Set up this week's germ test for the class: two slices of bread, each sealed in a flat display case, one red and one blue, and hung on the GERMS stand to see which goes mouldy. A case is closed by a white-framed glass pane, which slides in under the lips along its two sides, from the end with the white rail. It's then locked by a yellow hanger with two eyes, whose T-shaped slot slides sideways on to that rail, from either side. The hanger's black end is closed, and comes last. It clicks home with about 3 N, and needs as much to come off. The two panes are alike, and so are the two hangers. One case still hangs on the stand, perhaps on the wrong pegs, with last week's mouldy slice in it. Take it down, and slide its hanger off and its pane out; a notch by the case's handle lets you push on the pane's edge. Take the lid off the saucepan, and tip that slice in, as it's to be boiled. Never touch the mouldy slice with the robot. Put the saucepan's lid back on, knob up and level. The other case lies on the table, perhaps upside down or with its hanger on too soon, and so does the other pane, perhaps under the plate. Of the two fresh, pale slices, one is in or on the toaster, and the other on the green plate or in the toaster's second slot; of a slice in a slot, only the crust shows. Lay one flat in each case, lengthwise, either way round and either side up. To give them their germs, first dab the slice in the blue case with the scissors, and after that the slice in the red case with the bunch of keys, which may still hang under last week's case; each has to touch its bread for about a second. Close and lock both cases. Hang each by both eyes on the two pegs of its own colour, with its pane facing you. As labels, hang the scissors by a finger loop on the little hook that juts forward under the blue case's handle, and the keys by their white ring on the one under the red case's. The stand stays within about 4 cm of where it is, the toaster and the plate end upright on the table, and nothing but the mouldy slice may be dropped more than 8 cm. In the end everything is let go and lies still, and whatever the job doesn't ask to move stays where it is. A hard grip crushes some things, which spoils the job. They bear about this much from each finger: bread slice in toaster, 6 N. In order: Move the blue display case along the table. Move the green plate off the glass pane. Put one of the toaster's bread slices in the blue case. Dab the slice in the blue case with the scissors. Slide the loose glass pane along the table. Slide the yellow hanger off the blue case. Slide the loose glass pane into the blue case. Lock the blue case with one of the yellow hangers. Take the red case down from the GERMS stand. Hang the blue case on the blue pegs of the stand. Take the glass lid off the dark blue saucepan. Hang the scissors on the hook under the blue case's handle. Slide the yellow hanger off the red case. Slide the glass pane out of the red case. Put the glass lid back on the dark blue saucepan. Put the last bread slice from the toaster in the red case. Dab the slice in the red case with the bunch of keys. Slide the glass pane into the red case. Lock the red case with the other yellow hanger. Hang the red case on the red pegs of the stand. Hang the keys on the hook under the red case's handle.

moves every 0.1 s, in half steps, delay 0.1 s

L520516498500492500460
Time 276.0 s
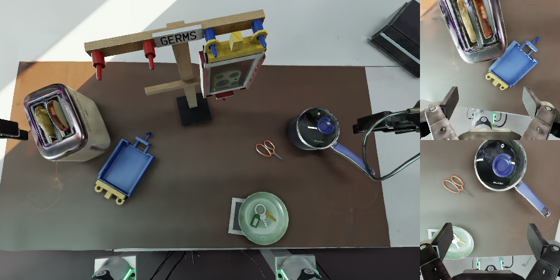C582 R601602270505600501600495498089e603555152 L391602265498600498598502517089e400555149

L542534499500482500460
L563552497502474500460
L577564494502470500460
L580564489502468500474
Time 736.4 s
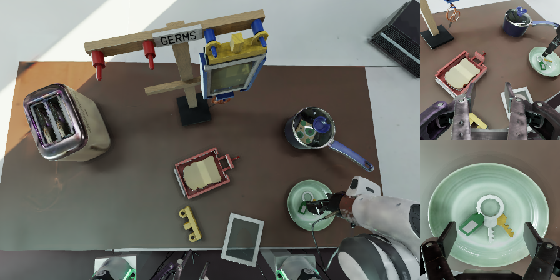C582 R608675218499600495595502530082e616555114 L497614197544566561586487451045e395586068

L555564419468522519500e449420577
L562578408463526524500e449400603
L563590398459530528500e454386626
L560604392458530536500e464380647
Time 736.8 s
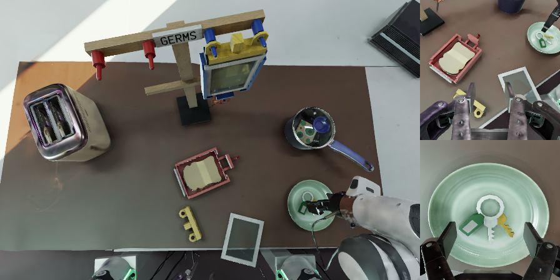C582 R608675218499600495595502530082e616555114 L501622186540577550583493445045e389581073

L551612387459530542500e480378663
L543620386463530548500e501382675
L532624389468530553500e526392684
L523628396475530560500e552402687
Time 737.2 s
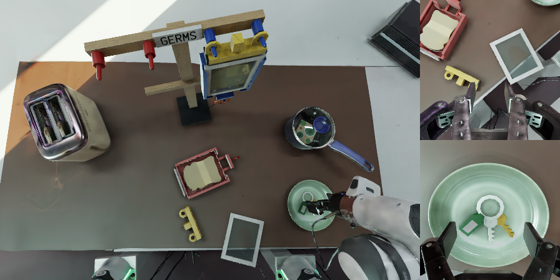C582 R608675218499600495595502530082e616555114 L503636171525591534575504434045e384568091

L514632405483530563500e580416686
L509634416493530566500e609432677
L508636430505530567500e635450664
L508634445517530566500e659470644
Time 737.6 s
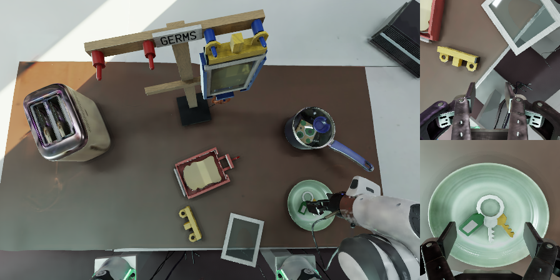C582 R608675218499600495595502530082e616555114 L501652161497595530560526424045e390557112

L513632457528530561500e680490620
L522628468538532556500e693510591
L533624477547534551500e701528560
L544618483556536544500e704546528
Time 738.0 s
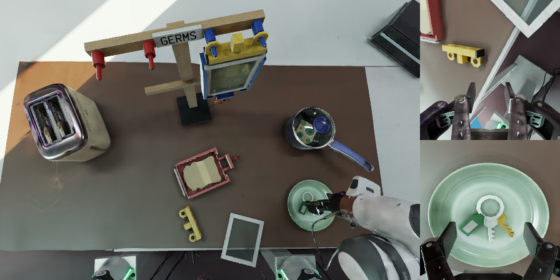C582 R608675218499600495595502530082e616555114 L499666159475583550535556425045e409554128

L556610482560540537500e699562500
L569604477563542527500e690576474
L578596470564546519500e674588453
L585590461563548513500e656594435
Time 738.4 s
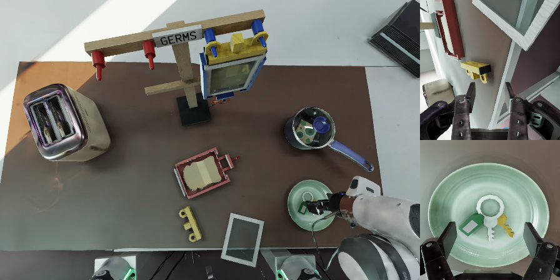C582 R608675218499600495595502530082e616555114 L505676161476556579510583445045e433560130

L588584451560550507500e637600420
L587578441556550502500e618602412
L582574434551548497500e599600408
L574570430545546495500e580598410
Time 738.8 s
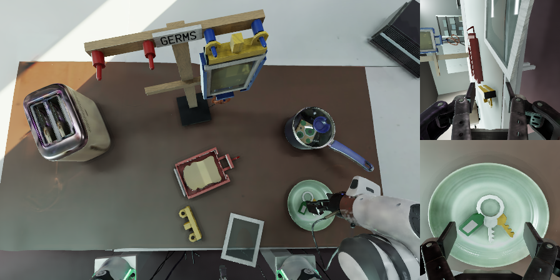C582 R608675218499600495595502530082e616555114 L518681157497525597498597475045e450571121

L564568429537542494500e566590415
L552564433531538495500e550582425
L536562444523530496500e539570438
L521558456514522500500e529556451
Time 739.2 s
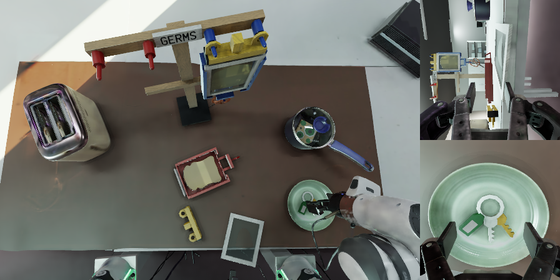C582 R608675218499600495595502530082e616555114 L530683149519502598501600497045e458581112

L509556469506514503500e522542464
L501554476502508504500
L496552481499506506500
L494552481499506506500
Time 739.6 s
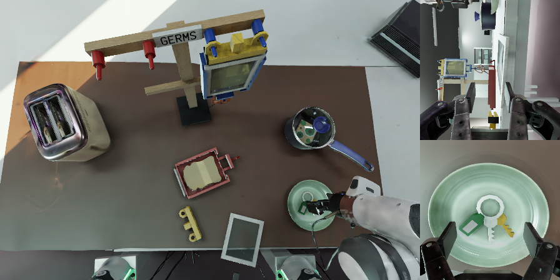C582 R608675218499600495595502530082e616555114 L531684147522499598502600501045e459584109

L492554479499506506500
L492556479499508506500
L492552481499506506500
L495542487500504504500
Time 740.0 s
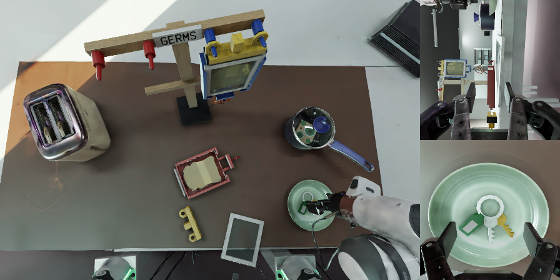C582 R608675218499600495595502530082e616555114 L531686146523499597501600501045e460585108

L499524494
L504508500
L504498502
L502492504
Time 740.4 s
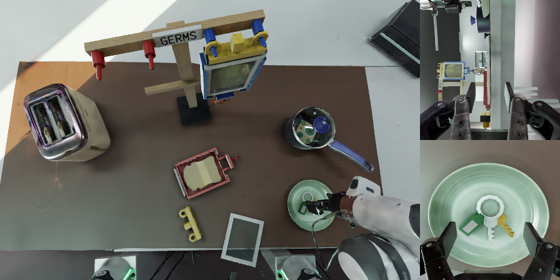C582 R608675218499600495595502530082e616555114 L531691145525498597500600502045e461588106

L498494502
L496494502
L494496501
L494496501
L494496501
L494496501
L494498503
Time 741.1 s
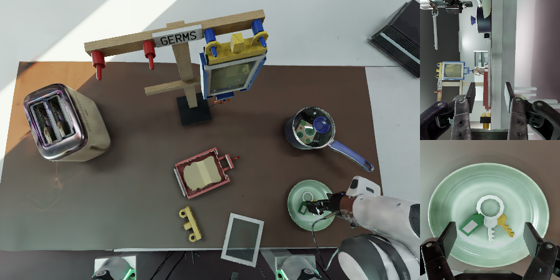C582 R608675218499600495595502530082e616555114 L532691145525499597501600501045e461588106

L492498503
L492500503
L492500501
L494500497
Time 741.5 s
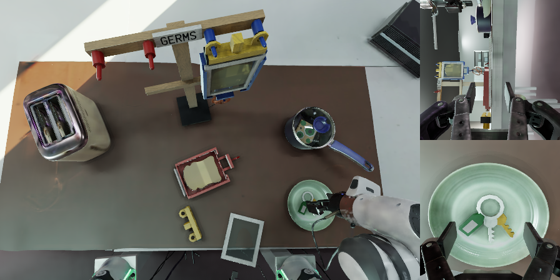C582 R608675218499600495595502530082e616555114 L531690145525499597501600501045e461587106

hold
hold
hold
hold
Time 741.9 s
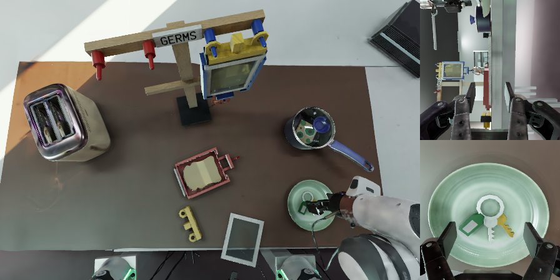C582 R608675218499600495595502530082e616555114 L530690145525500597500600500045e461587106

hold
R498522498500500500486
R498540498500500500486
R500544500500500500487
R502550504
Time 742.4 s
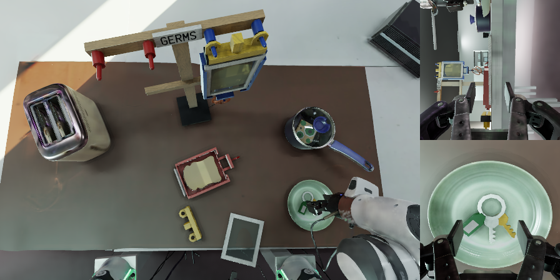C582 R607677217499600495595503530068e616555114 L530690145525500597500600500045e461587106

R503548506
R505540511
R505538511
R505534511
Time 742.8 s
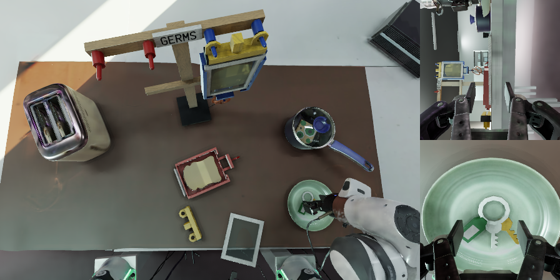C582 R607681216499600495595503531068e615555117 L530690145525500597500600500045e461587106

R505534511
R505534511
R505534509
R505532509
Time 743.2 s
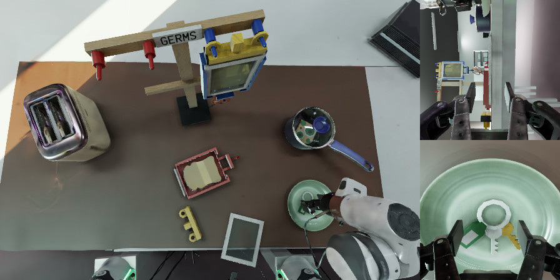C582 R607685216499600495595502530068e614554119 L530690145525500597500600500045e461587106

R505528509
R505522511
R505518511
R505514511
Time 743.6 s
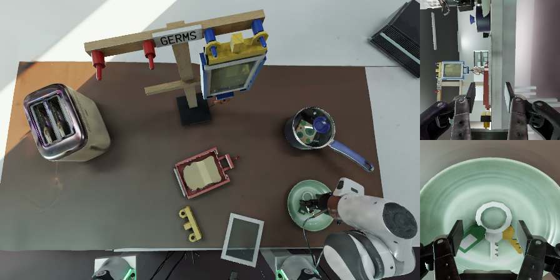C582 R607687216499600495595502530068e614554121 L530690145525500597500600500045e461587106

R505514511
R505512511
R503512508
R499510506
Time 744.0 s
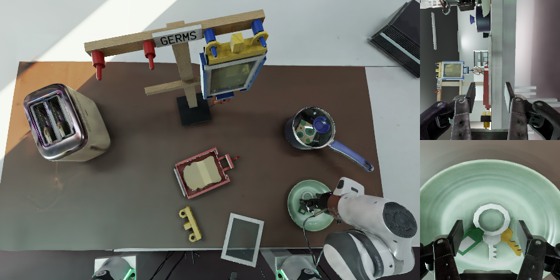C582 R608688217499600495595502530068e614554122 L530690145525500597500600500045e461587106

R497504506
R495500506
R495496506
R496494504
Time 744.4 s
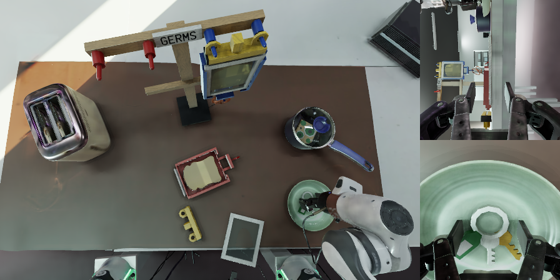C582 R608689217499600495595502530068e613553124 L530690145524499597500600501045e461587106

R498496502
hold
hold
R500498498500500500460
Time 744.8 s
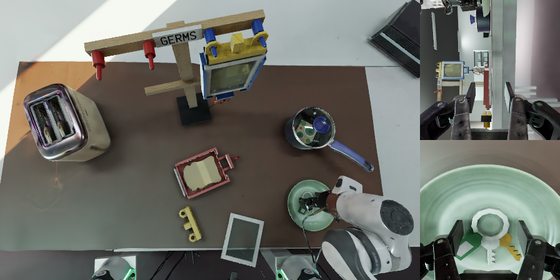C582 R608689217499600495595502531068e614553125 L530690145524499597500600501045e461587106

R500498498500500500460
R500498498500500500460
R500498498500500500460
R500498498500500500460
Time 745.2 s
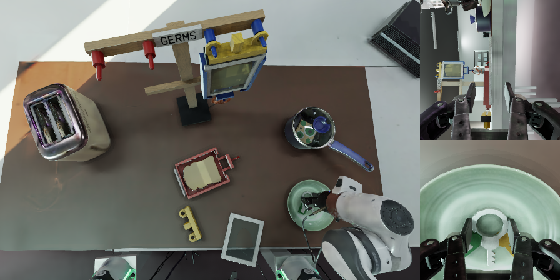C582 R608689218499600495595502530047e614553125 L531690145524499597500600501045e461587106

R500498498500500500460
R500498498500500500460
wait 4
R500488498
R500480498
R498458500
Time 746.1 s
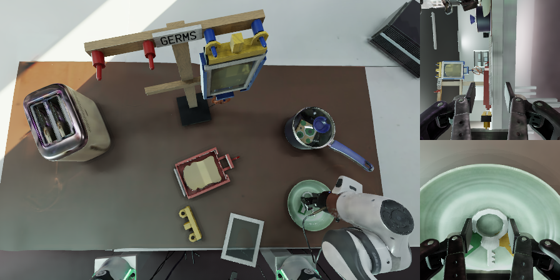C582 R608689217499600495595502530047e614553124 L530690145524499597500600501045e461587106

R498438500
R496408500
R494386497
R494384497
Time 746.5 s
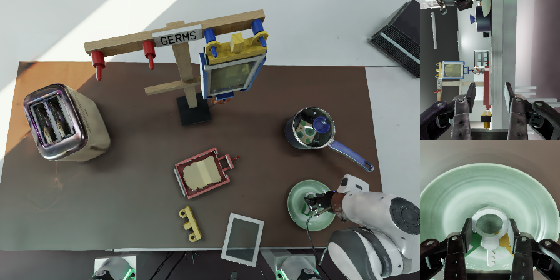C582 R608681218499600493595503531047e615554120 L530690145524499597500600501045e461587106

R494392495
R495428493
R497462494
R496486496
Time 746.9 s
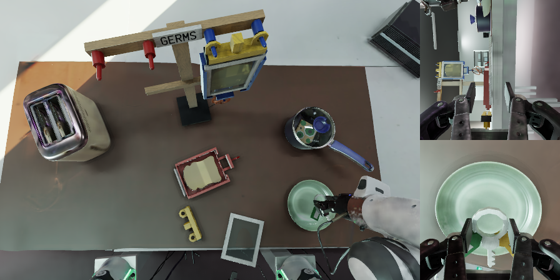C582 R608667218499600495595503532047e617556110 L530690145524499597500600501045e461587106

R496496496
R496498496
R496498496
R498498496
R500498496
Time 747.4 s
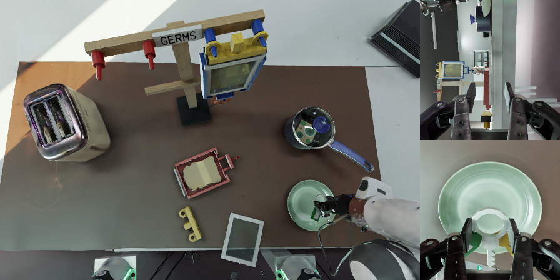C582 R607666218499600495595503532047e617557109 L530690145524499597500600501045e461587106

R502498496
R504500496
hold
hold
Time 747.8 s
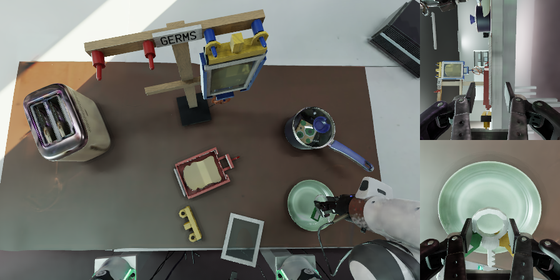C582 R608666218499600495595502531047e617557109 L530690145524499597500600501045e461587106

hold
hold
hold
hold
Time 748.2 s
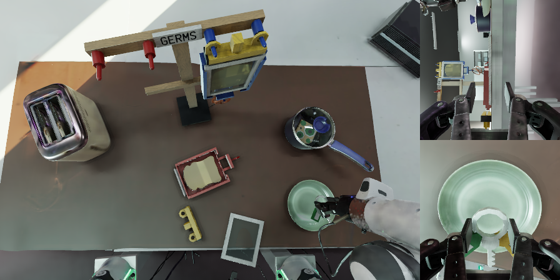C582 R608666217499600495595502530047e617557108 L531690145524499597500600501045e461587106

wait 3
R493498507502498502490e499498506
R478494522504492504490e492494515
R449488545507482507490e483488530
R418482573513468509490e472482551
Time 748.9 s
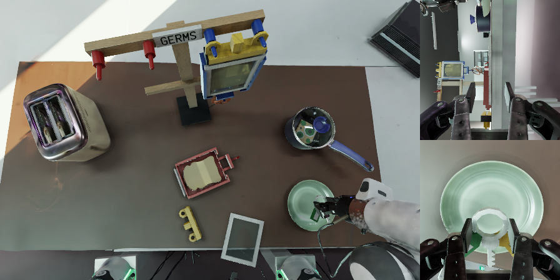C582 R606666218498600496595503531047e616557108 L531690145524499597500600501045e461587106

R385478598517456514490e460478574
R352482619518446516490e447472601
R323490632520438518490e436470628
R292502634522432519490e428472647
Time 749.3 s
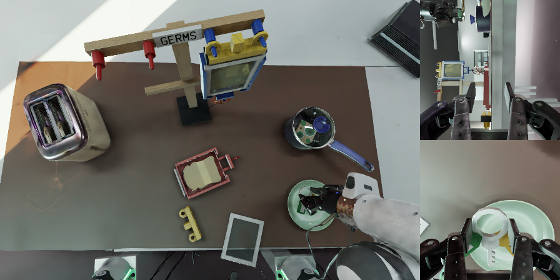C582 R587660228488599507586507550047e612556112 L531690145524499597500600501045e461587106

R267512629522430520490e422480659
R246518617523428525490e422488662
R318522587516448518490e442494630
R311524574516450520490e442504626
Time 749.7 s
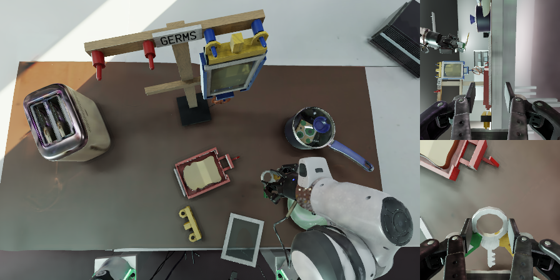C582 R552657242473595514564507577047e603553126 L531690145524499597500600501045e461587106

R294522560519450524490e442510622
R262520546523446531490e438516624
R251522529523448533490e436524626
R263526516519454530490e440528622
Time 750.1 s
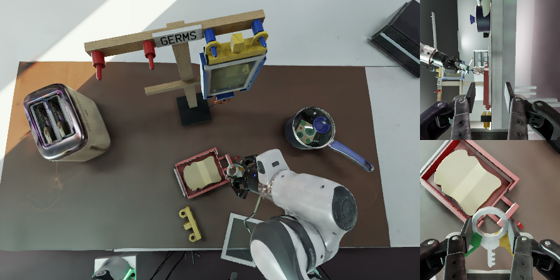C582 R521657246457589516542505591047e596553138 L531690145524499597500600501045e461587106

R290528509517462528490e445530615
R324528505513470526490e453532603
R364526507510478521490e462530588
R410522514506484515490e474524572
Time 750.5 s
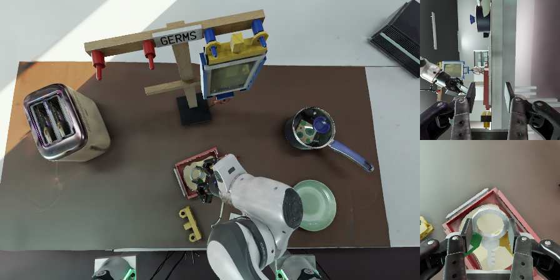C582 R491658243442580514524501597047e589556148 L531690145524499597500600501045e461587106

R449520523503492510490e482520556
R471518527501496506490
R483518526
R483518522
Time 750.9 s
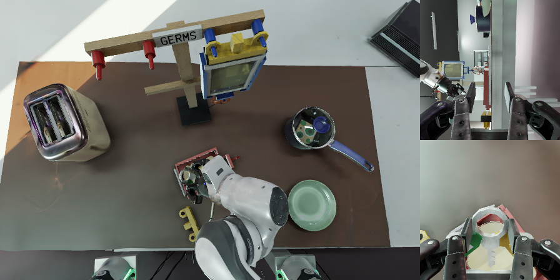C582 R484658242438578513520500598047e587557152 L531690145524499597500600501045e461587106

R484520520
R484520520
R486520519
R488518515
